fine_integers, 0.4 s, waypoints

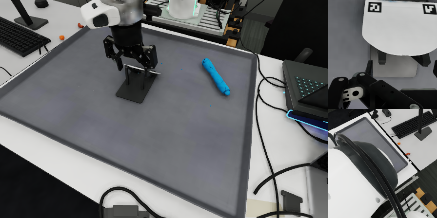R 596 67 68, 1 0 -100, -12 99 0, 88. Camera 899 309 418, -51 -23 -83, -43 90 2
59636,6694,6848,-1914,31221,-16,8835

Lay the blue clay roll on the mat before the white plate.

56291,10207,11151,-3545,31184,-2,8840
